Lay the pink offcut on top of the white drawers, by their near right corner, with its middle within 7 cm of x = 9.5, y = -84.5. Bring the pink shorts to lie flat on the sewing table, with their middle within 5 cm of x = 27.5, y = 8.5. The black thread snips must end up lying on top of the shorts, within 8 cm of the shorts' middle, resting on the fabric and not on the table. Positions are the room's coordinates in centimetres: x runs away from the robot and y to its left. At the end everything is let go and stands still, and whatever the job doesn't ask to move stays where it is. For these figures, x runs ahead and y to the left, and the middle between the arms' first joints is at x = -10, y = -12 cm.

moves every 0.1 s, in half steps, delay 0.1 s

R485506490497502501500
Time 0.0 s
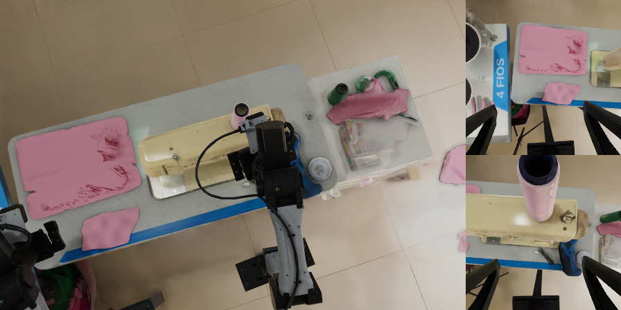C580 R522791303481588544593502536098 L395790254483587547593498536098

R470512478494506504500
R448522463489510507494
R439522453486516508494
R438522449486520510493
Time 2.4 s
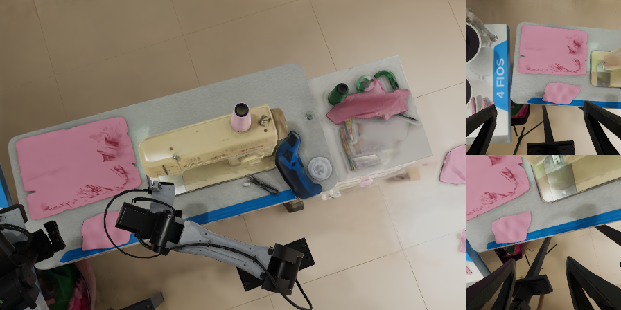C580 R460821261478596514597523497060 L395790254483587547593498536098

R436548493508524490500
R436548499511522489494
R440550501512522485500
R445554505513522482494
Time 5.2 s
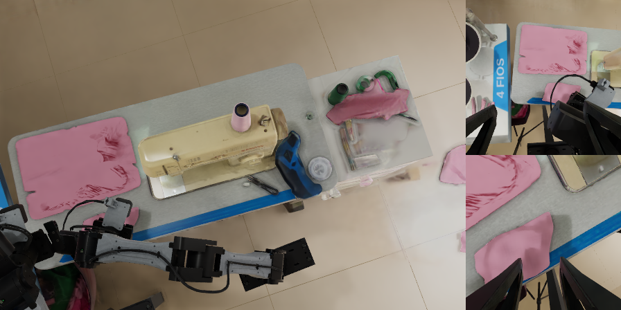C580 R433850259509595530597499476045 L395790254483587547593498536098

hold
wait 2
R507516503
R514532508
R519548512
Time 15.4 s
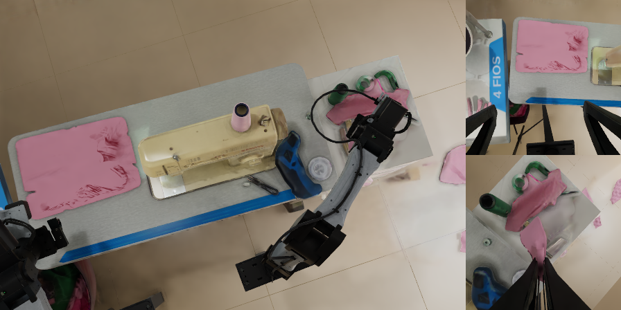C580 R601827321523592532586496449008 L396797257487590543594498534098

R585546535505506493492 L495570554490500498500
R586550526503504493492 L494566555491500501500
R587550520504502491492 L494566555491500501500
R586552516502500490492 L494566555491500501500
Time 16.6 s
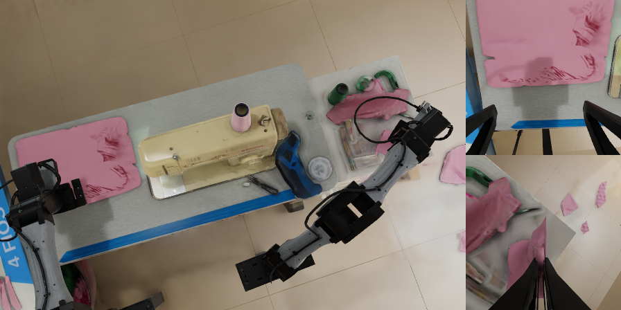C580 R635851320533590529582488444008 L398833280495597522596499529098

R567582510504498489492 L495542536
R558578509504498491492 L493528529499500502500
R552574509504498491492 L495524526
R543562510503498493492 L497530518
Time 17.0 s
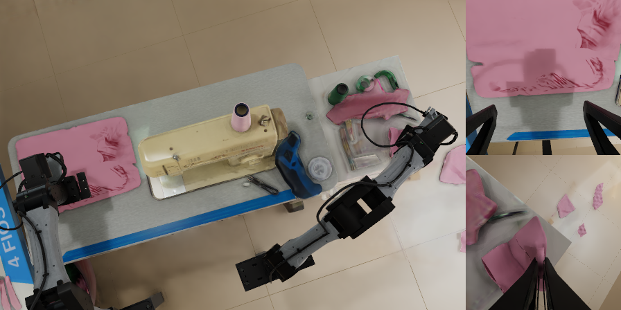C580 R643862319535589529582486444008 L398839284495598520596499528098

R538554512505498493492 L499534513
R536548512505498493492 L500538506
R532548510504498495492 L502544501
R525540507503498497518 L502534501
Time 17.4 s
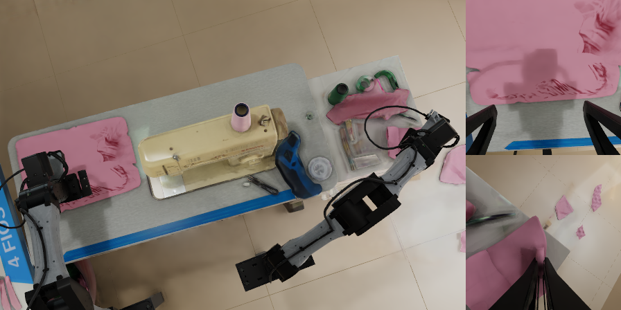C580 R647867319537588529581484444008 L397843285495598521596499528098

R516530508503498499518 L502522501
R510522508503498499515 L499514502
R507518509 L500512500
R503522508 L501512498494498500500
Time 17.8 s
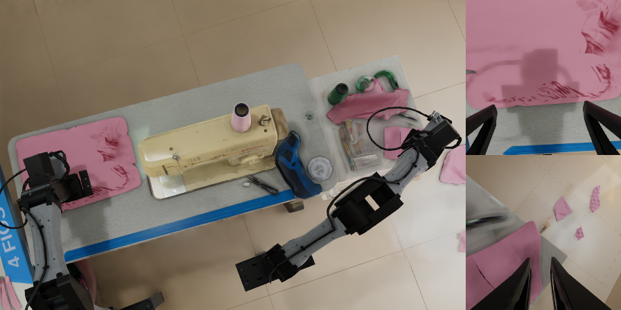C580 R650868319538588530581483444025 L397845286494597522596499528098

R502524507 L501512496494498500500
R500502506 L501510496494498500500
R499474504 L501502496
R488442498496488499500
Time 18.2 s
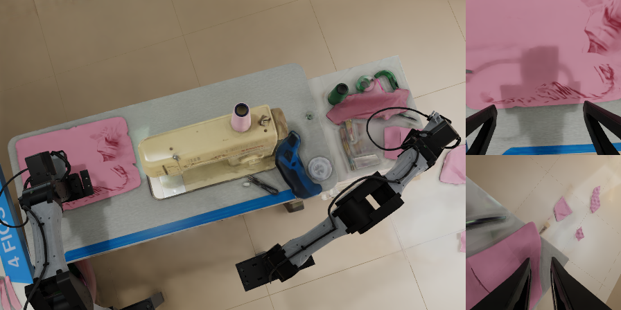C580 R650870320538588530581483444025 L397847286494598519596500528098

R479420492491478496500 L501496498
R464414482485466494509 L500496500
R458404480483458489509 L499496502
R457404479481452488509 L499496504
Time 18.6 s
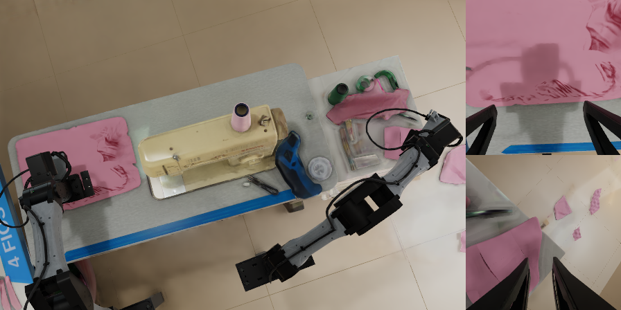C580 R648863318536589528587478456033 L398847285494598518596500529098

R448420474478450490505 L499496504
R442440467475450493507 L499496504
R439450464474450496505
R450462475479462499500
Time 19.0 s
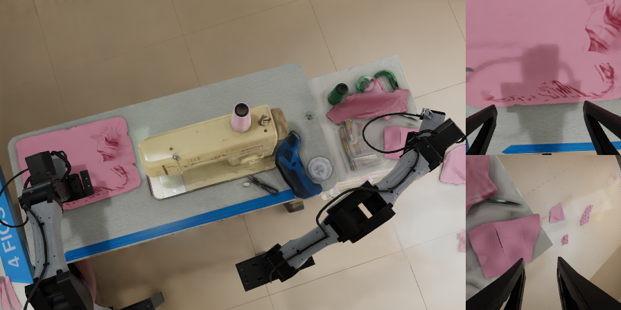C580 R644853316536589528592470476040 L397846285494598519596500529098

R455462479484466498505
R454464480484468498505
R454462480486470497500
R458460482488474498500
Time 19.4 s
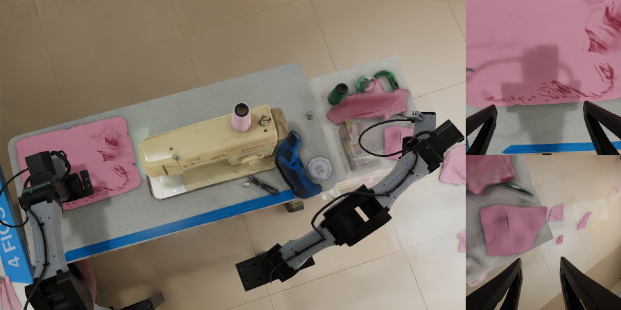C580 R640849313533591526594467496046 L397846285494598519596500529098

R461464485490478498500
R464468487490480498500
R464472487490482498500
R464470487492482499500
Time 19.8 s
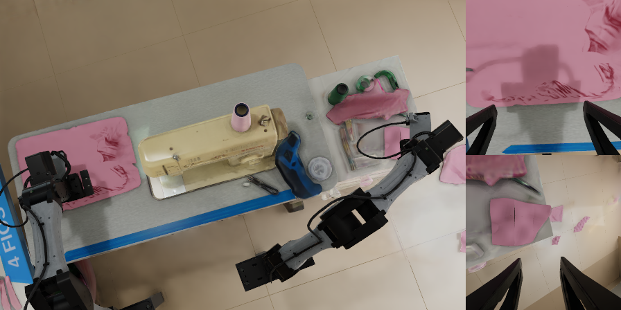C580 R638846312532591526594465506046 L397846285494598519596500529098

R465468485492484499500
R467472485494488500500
R471478487496492500500
R474484490496494500500
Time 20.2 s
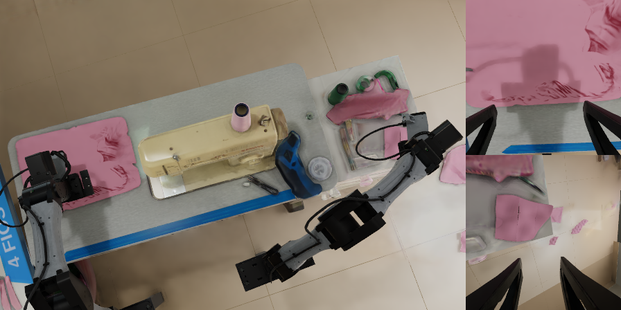C580 R637844311532591526593464512046 L397846285494598519596500529098

R476486491
R476486491
R476486491
R481486493
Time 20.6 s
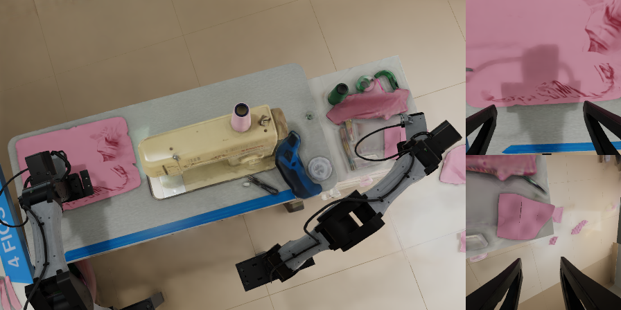C580 R635844311531592525593465514046 L397846285494598519596500529098

R491488496
R497496497
R499504497
R499506497
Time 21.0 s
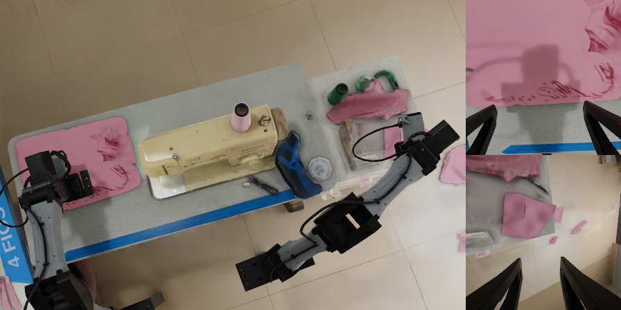C580 R634842310531592525592464515046 L397846285494598519596500529098

R500504500
hold
hold
hold
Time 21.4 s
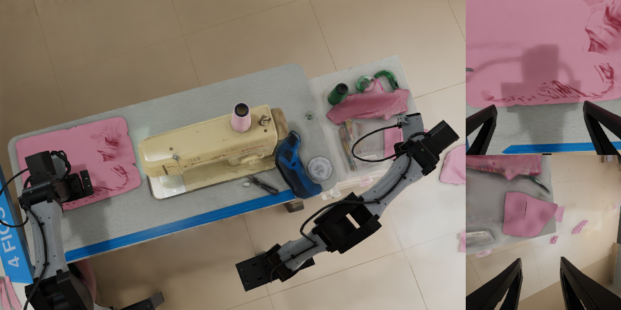C580 R633842310531592525592465515046 L397846285494598519596500529098

R509512505504510506500
R516524508510520512500
R527538514514534518500
R533554521519542524500
R537564521522546527500
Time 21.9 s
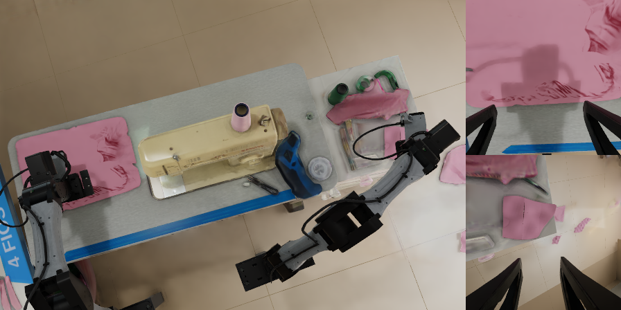C580 R635843311530592525594467506046 L397846285494598519596500529098

R536566518525548529500
R539560521526550527500
R541556528528550528500
R545558534529550526500
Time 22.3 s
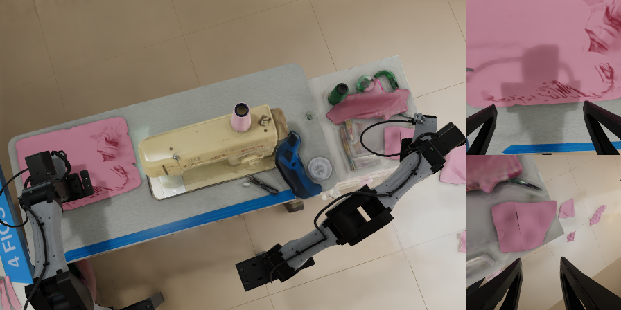C580 R639853312524593526596480483046 L397846285494598519596500529098

R543566533528550528500
R540576536525544524500
R540582541522536521500
R533574538516524515500
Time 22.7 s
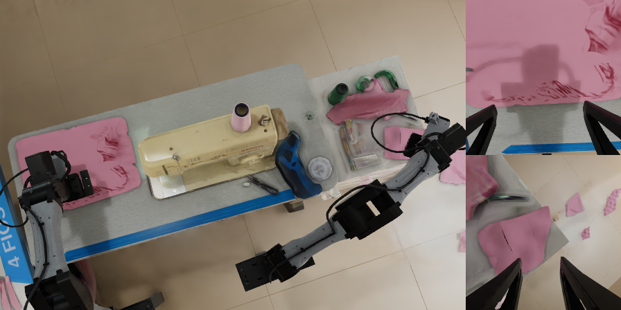C580 R644862316520593531592493460046 L397846285494598519596500529098

R528564534512516509500
R519550524509510504500
R516542519508506501500
R512542513508504501500
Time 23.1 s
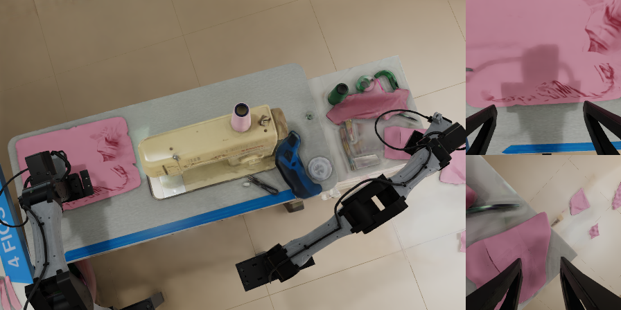C580 R648870319520593532588497453046 L397846285494598519596500529098

R508550512506502502500
R502550507504502506460
R497548503502502507460
R496542500502502507473
